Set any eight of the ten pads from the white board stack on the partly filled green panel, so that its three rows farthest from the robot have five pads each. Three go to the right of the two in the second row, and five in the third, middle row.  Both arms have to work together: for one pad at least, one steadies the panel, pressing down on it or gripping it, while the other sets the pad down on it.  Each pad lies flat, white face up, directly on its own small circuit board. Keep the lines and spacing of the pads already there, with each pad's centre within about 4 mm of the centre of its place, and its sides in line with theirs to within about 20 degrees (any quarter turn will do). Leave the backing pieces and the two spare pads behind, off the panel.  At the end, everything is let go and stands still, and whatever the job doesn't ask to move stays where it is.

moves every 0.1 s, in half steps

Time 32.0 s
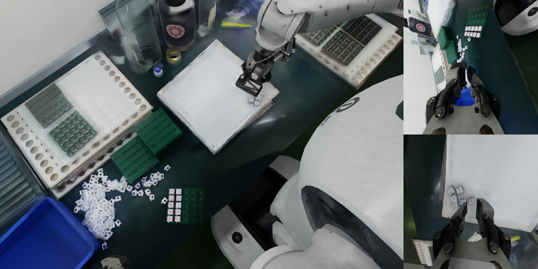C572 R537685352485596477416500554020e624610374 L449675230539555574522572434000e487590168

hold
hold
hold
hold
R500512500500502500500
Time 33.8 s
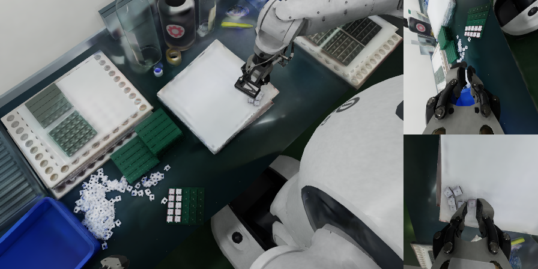C572 R537689352484596477418500557019e624610374 L449675230539555574522572434000e487590169

R500500500500500500489
R500500500500500500489
R497486495500500500494
R493472489500500500494
R472466449500496503494
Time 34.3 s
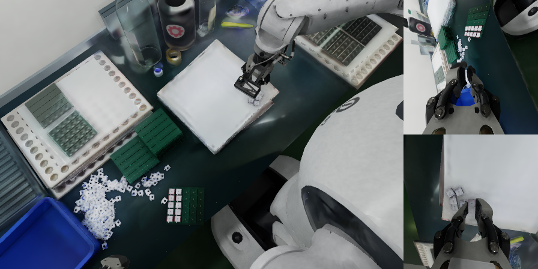C572 R536687350484596478418500557015e622610374 L449675230539555574522572434000e487590169

R453468415502494504490
R441480379502486507490
R436492373502480510504
R435500364501476511500
R437500366503474513500
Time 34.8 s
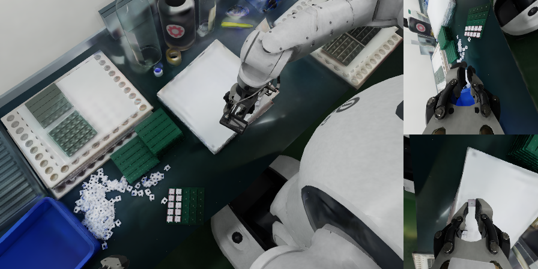C572 R520683322480595478411492546015e604614370 L449675230539555574522572434000e487590169

R437500366503470513490
R437500368504470514490
R436500367503470515504e413538436
R438500367503470515500e417536427
R436502367503474515500
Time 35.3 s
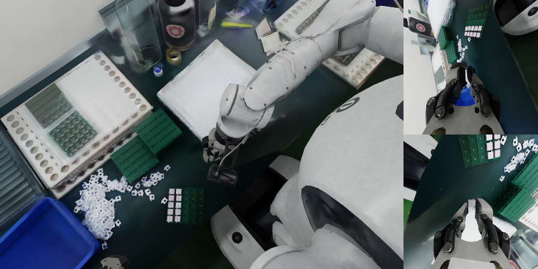C572 R503683289472593476405477521015e582622355 L449675230539555574522572434000e487590169

R436504367503474513490
R439520370502476510490
R438530374502480510504
R451552393502488504500e452524394
R460568413502492501500e470528398
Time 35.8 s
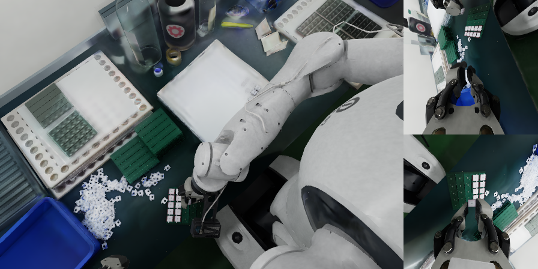C572 R488688261468591474405468504015e566624334 L449675230539555574522572434000e487590169

R481564451
R496548479498500499490
R500526497
R503510497500500500504
R501500496
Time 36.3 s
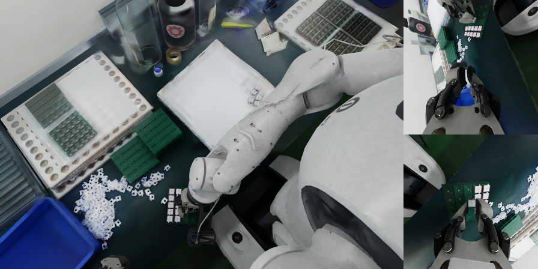C572 R486699255469591474405468503015e564628325 L449675230539555574522572434000e487590169

hold
R503498497498500499490
hold
R501498498500500500504
hold
